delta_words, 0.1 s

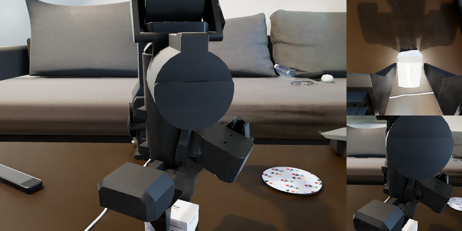R -2 207 304, 1 100 4, -47 4 -88, 50. Camera 259, 0 27 96, 100 1 0

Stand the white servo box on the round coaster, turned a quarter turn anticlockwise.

R away 1 tipaway 0 close 5
